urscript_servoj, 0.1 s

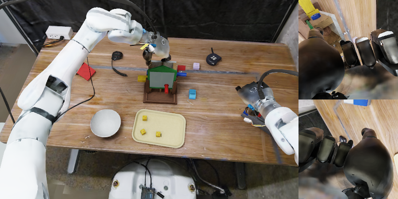R joints -106 -68 40 -148 -55 -12 42, 438 -325 239, 28 -22 -93, -96 -15 -26, 34, tips 3 -135 244, 3 -179 244, 13 -139 144, 30 -147 140, 45 -146 122. L joints -8 24 50 -69 61 -58 -34, 642 15 219, 30 17 -94, 48 -88 0, 49, tips -44 130 241, -44 188 241, -17 145 149, 0 151 138, 18 158 128. Camera 38 19 900, 52 2 -86, 4 -100 0
servoj([-1.8454, -1.1942, 0.6907, -2.5837, -0.9576, -0.2029, 0.7343]) # right
rq_move(163) # right
set_thumb([0.003, -0.135, 0.244]) # right
set_index([0.003, -0.179, 0.244]) # right
set_middle([0.013, -0.139, 0.144]) # right
set_ring([0.030, -0.147, 0.140]) # right
set_little([0.045, -0.146, 0.122]) # right
servoj([-0.1419, 0.4270, 0.8758, -1.1979, 1.0645, -1.0090, -0.5979]) # left
rq_move(125) # left
set_thumb([-0.044, 0.130, 0.241]) # left
set_index([-0.044, 0.188, 0.241]) # left
set_middle([-0.017, 0.145, 0.149]) # left
set_ring([0.000, 0.151, 0.138]) # left
set_little([0.018, 0.158, 0.128]) # left

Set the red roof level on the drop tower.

rq_move(158) # right
set_index([0.003, -0.178, 0.244]) # right
servoj([-0.1582, 0.4293, 0.8699, -1.1990, 1.0269, -1.0179, -0.6334]) # left
rq_move(119) # left
